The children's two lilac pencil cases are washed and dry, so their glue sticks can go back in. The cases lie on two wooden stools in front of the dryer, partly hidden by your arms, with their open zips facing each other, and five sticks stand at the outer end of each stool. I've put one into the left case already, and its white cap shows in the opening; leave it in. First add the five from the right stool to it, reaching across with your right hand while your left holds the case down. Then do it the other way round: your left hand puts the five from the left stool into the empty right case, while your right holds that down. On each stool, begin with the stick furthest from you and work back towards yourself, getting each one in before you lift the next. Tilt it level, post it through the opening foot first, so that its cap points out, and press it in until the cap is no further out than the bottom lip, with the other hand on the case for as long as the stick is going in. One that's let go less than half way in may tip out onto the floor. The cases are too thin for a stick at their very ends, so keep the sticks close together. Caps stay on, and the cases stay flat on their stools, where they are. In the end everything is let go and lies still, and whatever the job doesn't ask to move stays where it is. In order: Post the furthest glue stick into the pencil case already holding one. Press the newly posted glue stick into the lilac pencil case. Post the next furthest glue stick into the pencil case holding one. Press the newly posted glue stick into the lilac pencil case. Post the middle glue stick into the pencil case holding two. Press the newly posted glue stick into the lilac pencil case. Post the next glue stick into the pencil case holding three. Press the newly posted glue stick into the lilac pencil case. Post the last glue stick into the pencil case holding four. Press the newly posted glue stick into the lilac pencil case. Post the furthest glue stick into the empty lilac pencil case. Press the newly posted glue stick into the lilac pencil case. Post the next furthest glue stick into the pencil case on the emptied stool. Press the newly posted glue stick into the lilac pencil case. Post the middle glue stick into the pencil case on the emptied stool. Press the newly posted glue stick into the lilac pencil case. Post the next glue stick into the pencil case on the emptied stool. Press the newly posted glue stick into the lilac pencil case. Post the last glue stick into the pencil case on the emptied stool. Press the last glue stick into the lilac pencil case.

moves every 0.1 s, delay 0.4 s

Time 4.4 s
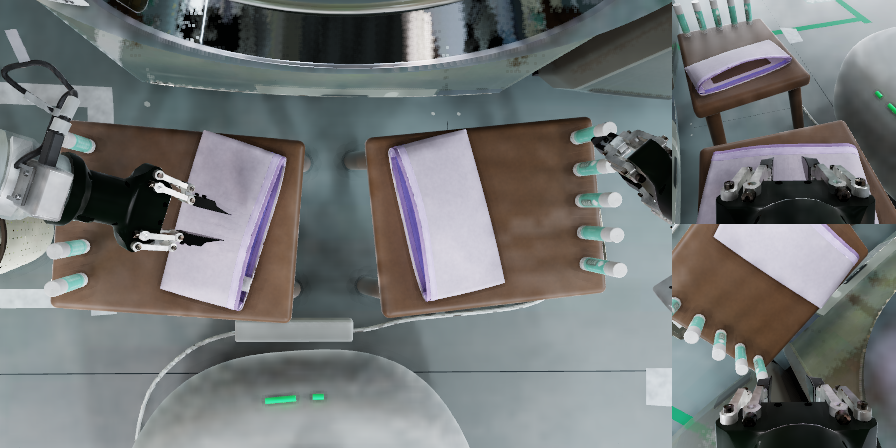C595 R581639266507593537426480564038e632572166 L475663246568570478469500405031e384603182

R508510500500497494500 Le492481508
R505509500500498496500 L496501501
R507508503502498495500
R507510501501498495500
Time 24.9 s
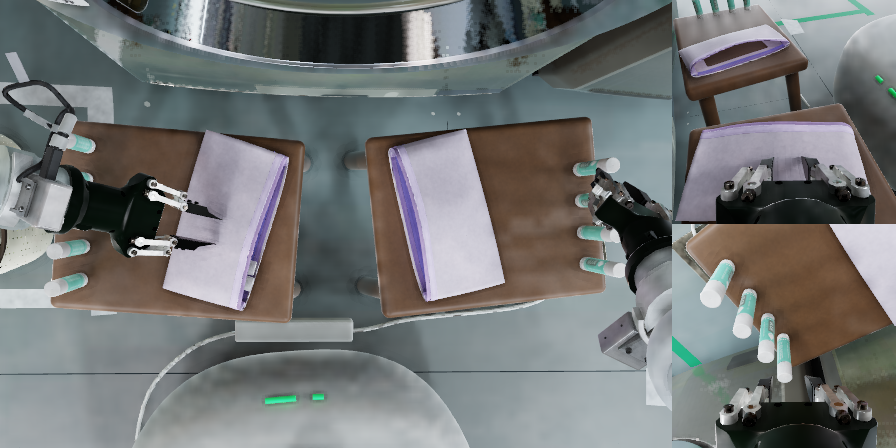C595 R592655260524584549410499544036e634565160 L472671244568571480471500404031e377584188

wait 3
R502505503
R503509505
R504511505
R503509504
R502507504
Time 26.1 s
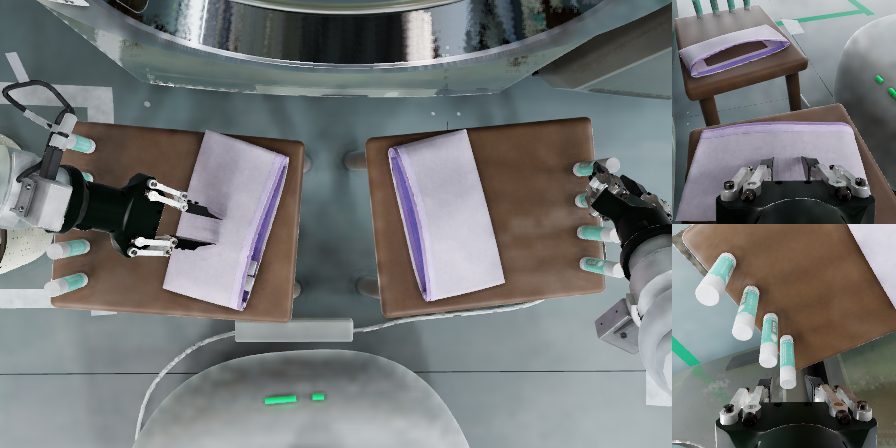C595 R594660262524584549410501543036e634566162 L472671244568571480471500404031e377584188

R501502501
hold
hold
hold
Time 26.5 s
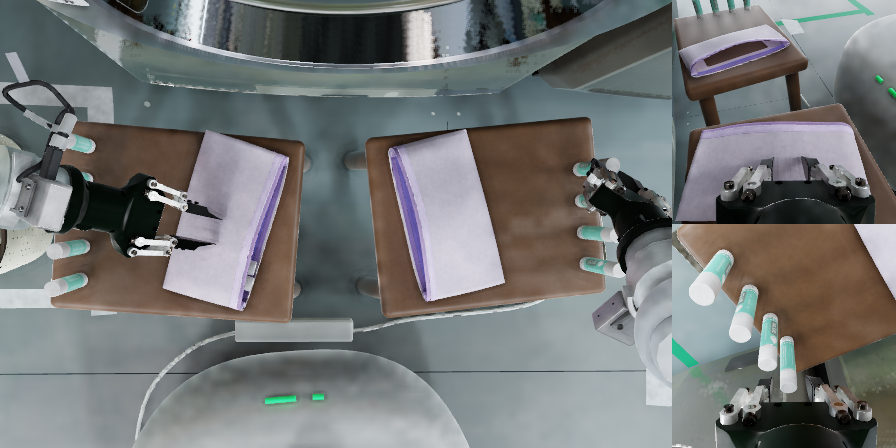C595 R594663263524584549410501543036e633567163 L472671244568571480471500404031e377584188

R500500500501500500464
R500500500501500500464
R500500499500500500476
R500500500500500500483
R500500500500500500483
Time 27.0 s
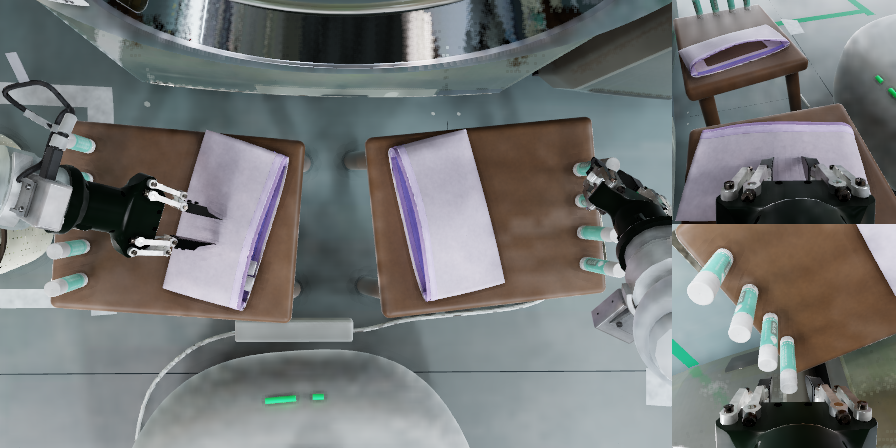C595 R594663264524584549410500544030e633567164 L472671244568571480471500404031e377584188

R500500500500500500483
R496484498498503505490
R491468497496507509490
R485462499497509512490
R479467497497509513490
R476476492496510514490
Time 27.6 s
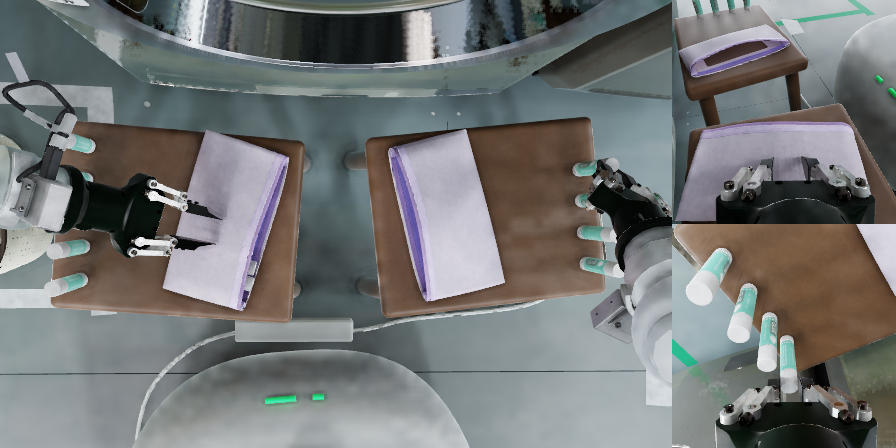C595 R594663263523585548410500544018e633567163 L472671244568571480471500404031e377584188

R472480491496510514490
R471486489495510514490
R469489489496510514490
R468493489496509514490
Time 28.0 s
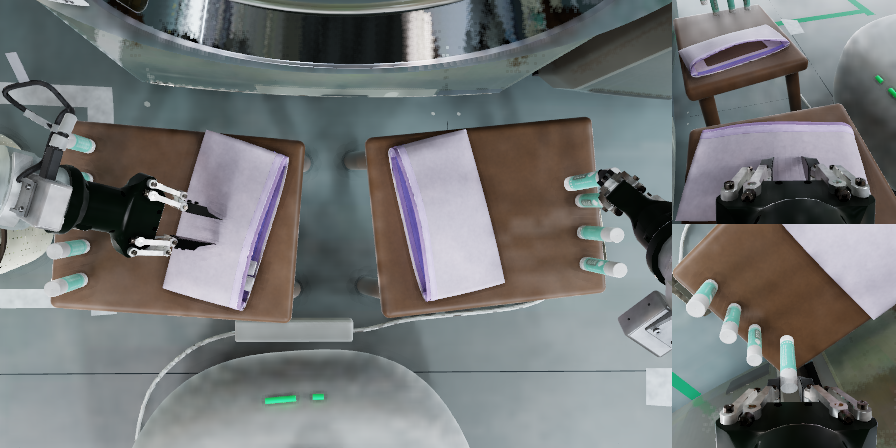C595 R588652260515591539417490554018e634564162 L472671244568571480471500404031e377584188

R467496488495509514490
R467499488495510514490
R466500488495510514490
R466503488495509514490
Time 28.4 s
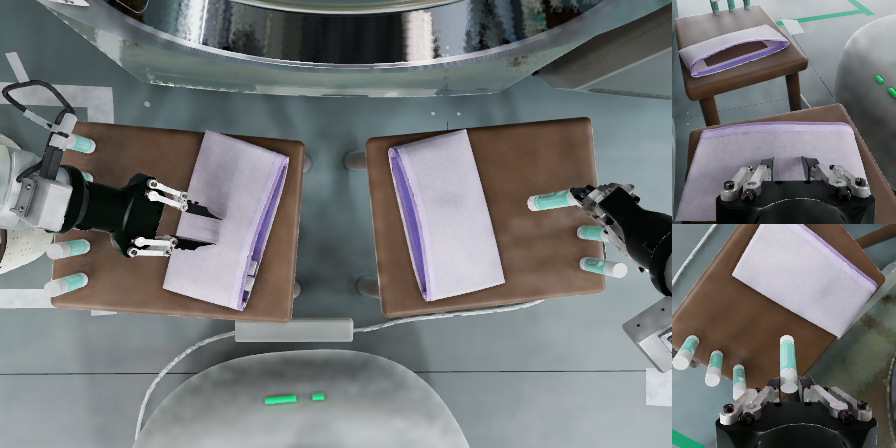C595 R575647253499596530431478569018e634563162 L472671244568571480471500404031e377584188

R467504489495509514490
R467506488495510514490
R467506488495510514490
R468508488494509514490
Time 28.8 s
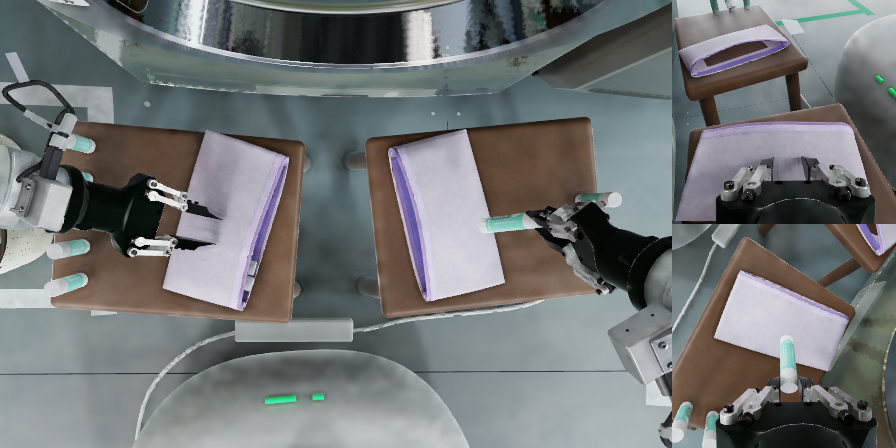C595 R562647247483596522448472581018e634564162 L472671244568571480471500404031e377584188

R469509489494510514490
R469510490495510514490
R469511490495510514490
R470512490494510514490
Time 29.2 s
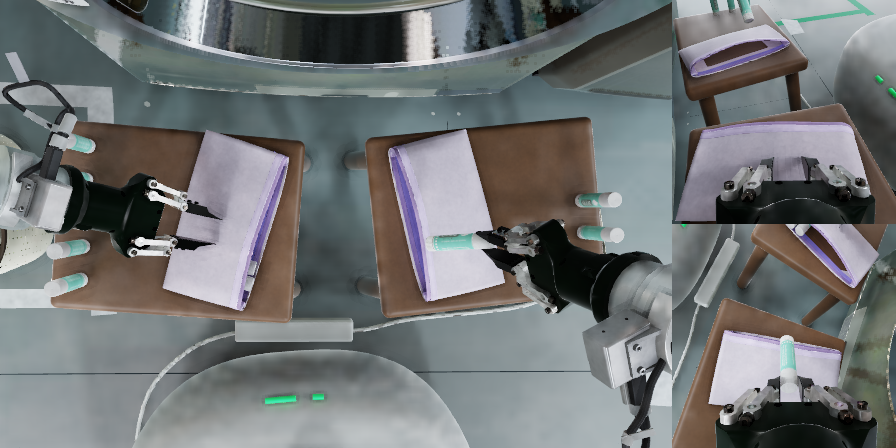C595 R548650241466592518466471589018e634566161 L472671244568571480471500404031e377584188

R470513491494509514490
R469515492494509514490
R469516493494510514490
R469518494494510514490
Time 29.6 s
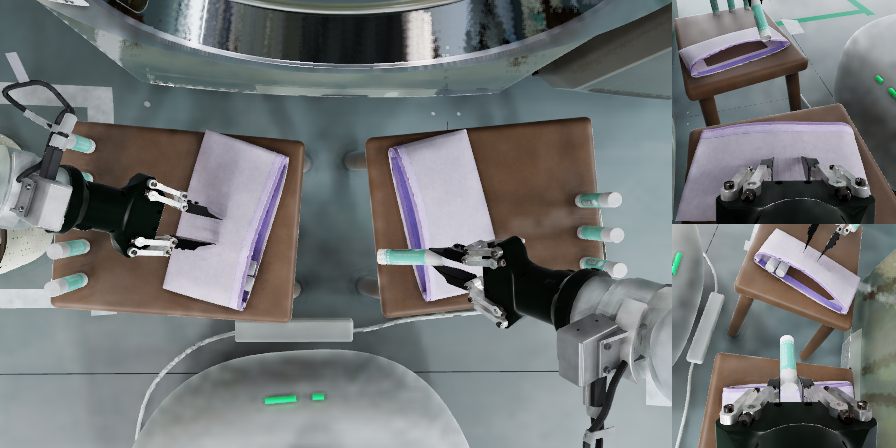C595 R535655236450585516486474596018e634569160 L472671244568571480471500404031e377584188

R470519494494510514490
R482513496496505508490
R485512498497504506490e495517500
R482511502497506509490e494519500
